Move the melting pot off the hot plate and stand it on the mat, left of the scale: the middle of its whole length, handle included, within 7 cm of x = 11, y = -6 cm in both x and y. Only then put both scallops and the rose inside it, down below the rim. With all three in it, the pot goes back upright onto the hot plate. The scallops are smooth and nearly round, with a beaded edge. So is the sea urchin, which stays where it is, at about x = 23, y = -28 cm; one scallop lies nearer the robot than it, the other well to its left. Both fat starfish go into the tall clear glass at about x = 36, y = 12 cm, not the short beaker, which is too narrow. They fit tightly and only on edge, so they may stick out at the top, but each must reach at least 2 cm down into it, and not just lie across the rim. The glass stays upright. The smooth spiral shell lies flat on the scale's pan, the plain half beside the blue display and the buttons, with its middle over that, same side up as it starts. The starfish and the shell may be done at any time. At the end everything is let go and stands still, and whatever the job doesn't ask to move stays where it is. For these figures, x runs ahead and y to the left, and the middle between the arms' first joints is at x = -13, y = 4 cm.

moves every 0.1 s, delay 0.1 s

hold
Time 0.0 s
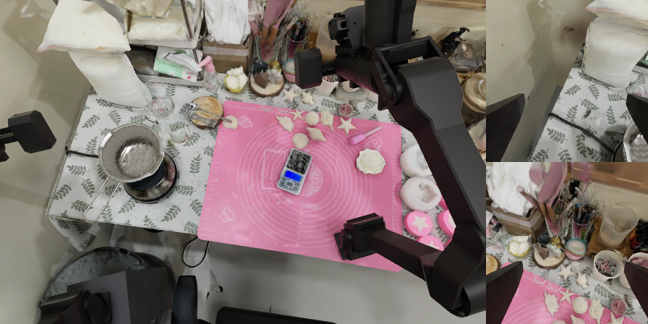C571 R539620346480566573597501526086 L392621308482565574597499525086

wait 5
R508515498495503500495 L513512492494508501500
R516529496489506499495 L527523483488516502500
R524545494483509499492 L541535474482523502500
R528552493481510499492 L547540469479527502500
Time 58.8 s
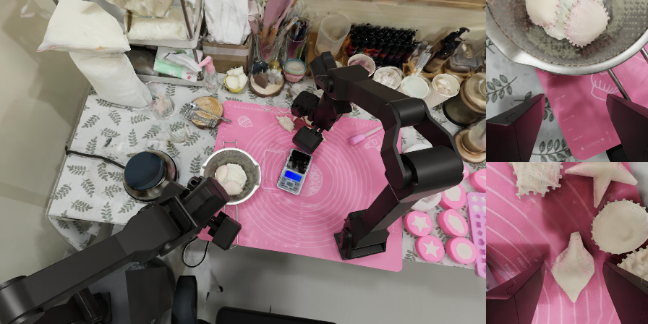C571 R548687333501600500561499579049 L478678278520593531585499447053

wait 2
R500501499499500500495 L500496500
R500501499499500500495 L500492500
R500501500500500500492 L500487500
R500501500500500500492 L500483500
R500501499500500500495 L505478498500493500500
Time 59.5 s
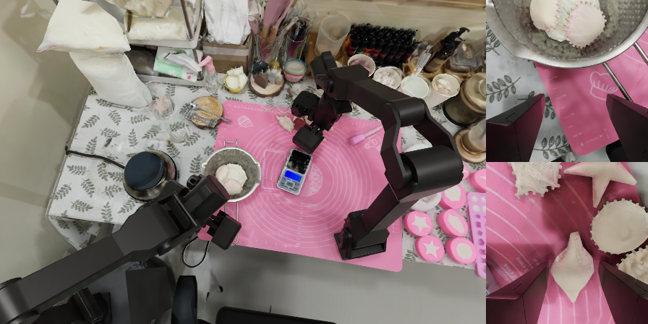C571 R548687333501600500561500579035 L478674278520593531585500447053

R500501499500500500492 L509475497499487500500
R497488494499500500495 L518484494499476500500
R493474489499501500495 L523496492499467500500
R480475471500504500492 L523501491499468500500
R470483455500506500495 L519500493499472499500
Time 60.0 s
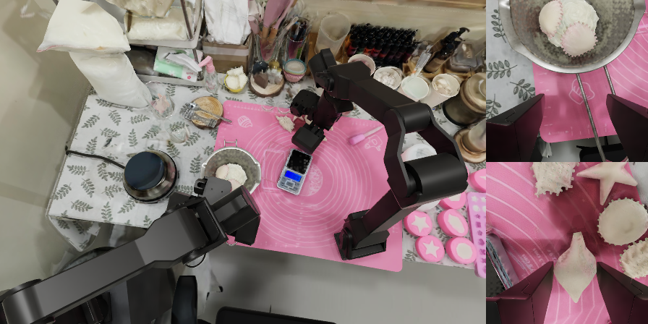C571 R544680327501600500563500578034 L486668275505593536599500486053

R468492452500506501495 L510500497500486500500
R472495457500506501495 L504500499500495500500
R483506474499503500506
R492513489
R499512497
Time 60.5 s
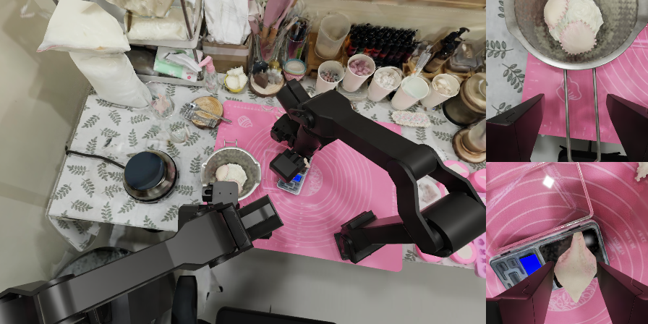C571 R533680311501600499569500573034 L489668274500593536600501498053

R499507499
R500503500
hold
hold
hold
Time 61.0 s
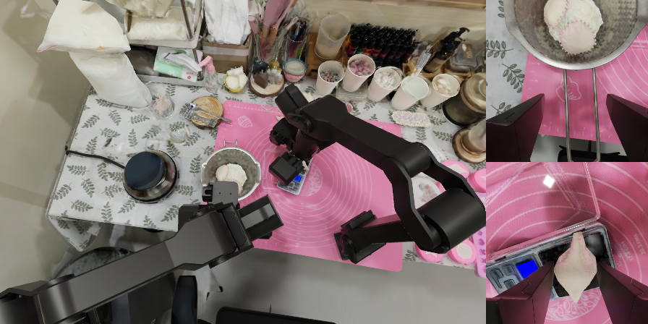C571 R533682310501600499568500573034 L489668274500593536600501498053

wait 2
R500500500501500500524 L502506506500497500500
R500500500500500500524 L505513511500494499500
R500489500500500500515 L504518509501496499500
R500478501 L502521504
R501468500 L500518500
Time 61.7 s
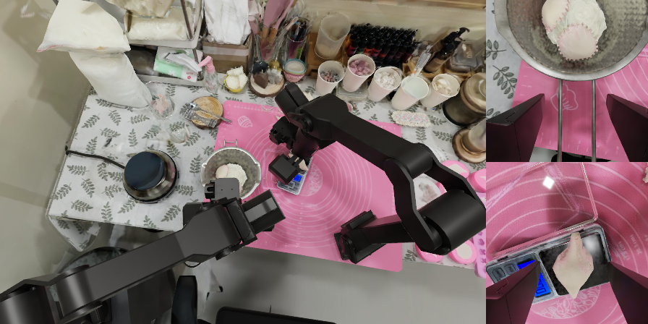C571 R533678311501600500568500573057 L490675277499593537600500503053

R501462499 L500514500
R500465500 L500506500
R500471500 L500502500
R500485499
R500495499
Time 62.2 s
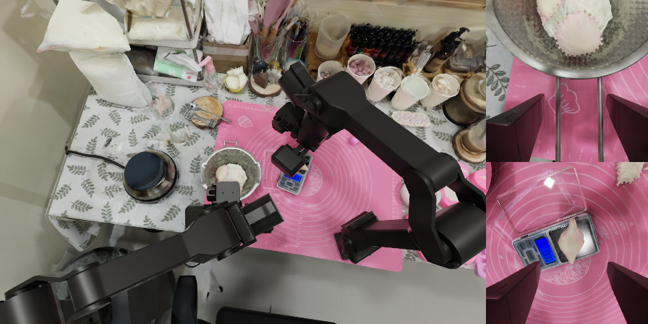C571 R533663310501600499568500573057 L490678277499593537600500503053

hold
hold
L500500500500500500460
L500500500500500500460
L500500500500500500462
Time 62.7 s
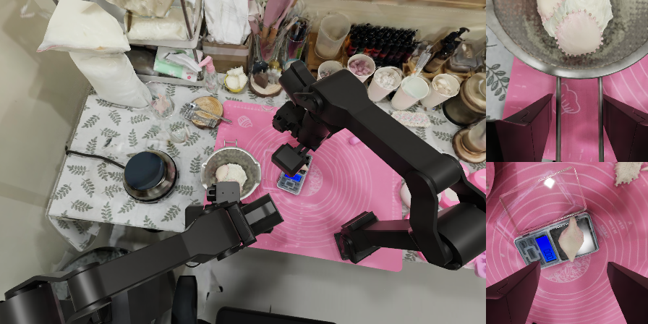C571 R533663310501600499568500573057 L490678277499593537600500503030

L500500500500500500470
L500500500500500500470
L500500500500500500470
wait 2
L495488500
L490476500
L477468501500502500490
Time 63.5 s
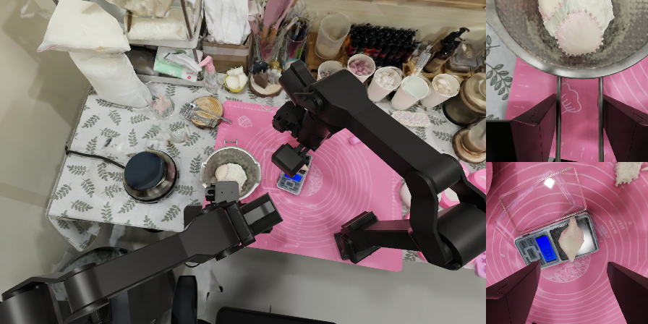C571 R533663310501600499568500573057 L488674277498593537600501503030

L465467501500504500490
L458468501500505500490
L457469500500505501490
L455473501501505501490
L452476501501505500490
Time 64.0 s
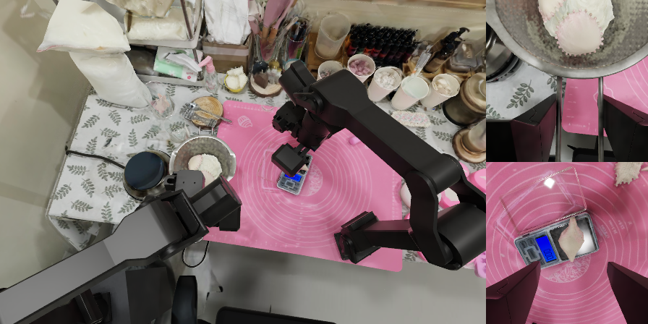C571 R533663310501600499568500573057 L469658277501593537600501495030

L450483501500505500490
L449488500500506500490
L447497501501506501490
L447501501501506501490
L454506501500505501490
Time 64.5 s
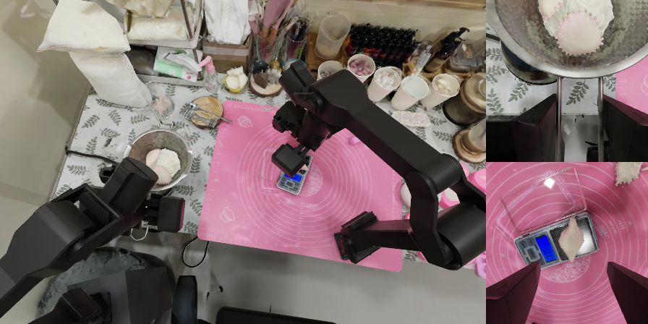C571 R533663310501600499568500573057 L443653278504593536599501486030

L463508501501504500490
L480510501
L492510501
L499508500
L500505500
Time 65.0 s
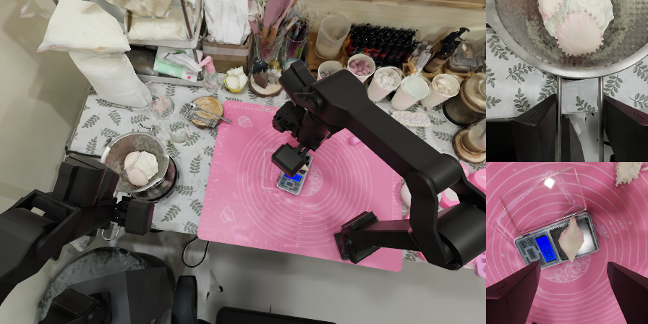C571 R533663310501600499568500573057 L433658278506593536598501482030

L500502500
hold
hold
hold
L500500501500500500526
L500500501500500500526
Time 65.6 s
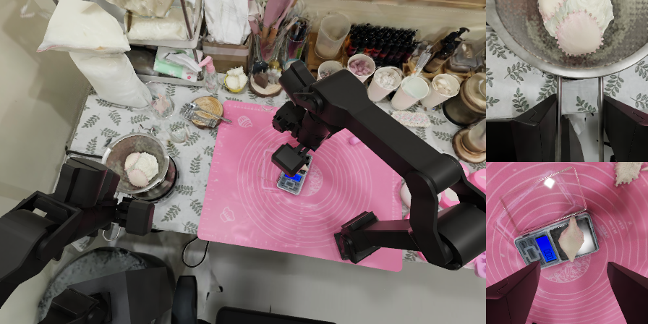C571 R533663310501600499568500573057 L433658278506593536598500482031

L500500500500500500525
L500501500499500500505
hold
hold
hold
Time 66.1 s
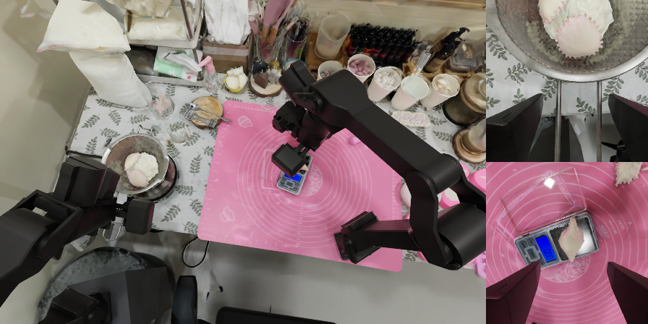C571 R533663310501600499568500573057 L433658278506593536598500482056

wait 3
L500488497
L499475494
L498463492
L498458490
L498461489
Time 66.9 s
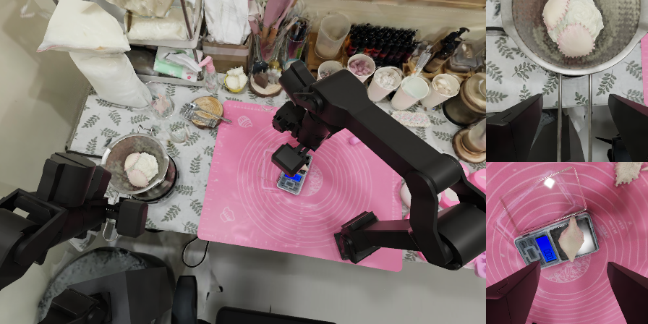C571 R533663310501600499568500573057 L432645275507593535598500482056

L498466490
L498482494
L499494498
hold
hold
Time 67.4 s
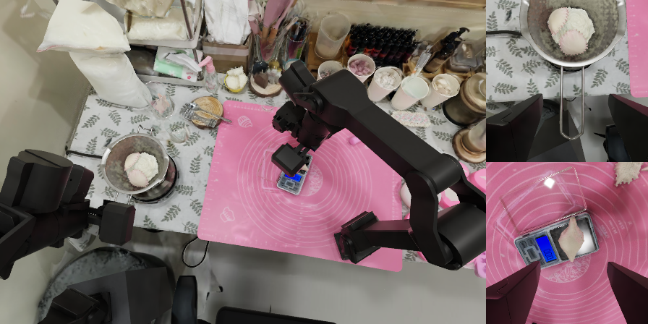C571 R533663310501600499568500573057 L432637272507593535598500482056

hold
hold
hold
hold
hold
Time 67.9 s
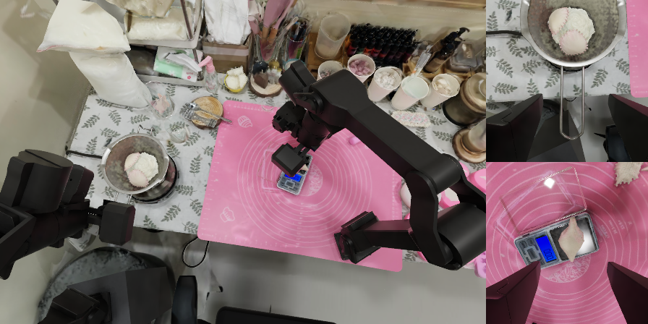C571 R533663310501600499568500573057 L432637272506593536598500482056

hold
hold
hold
hold
hold
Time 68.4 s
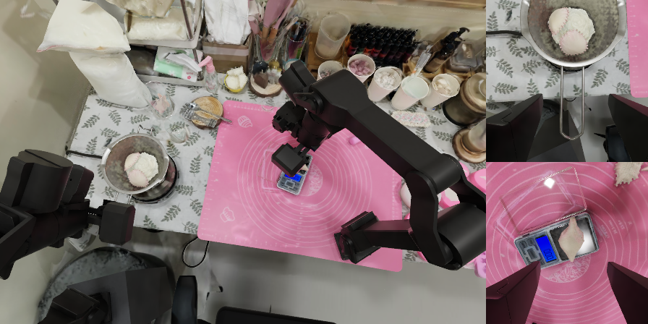C571 R533663310501600499568500573057 L432637272506593536598500482056

done
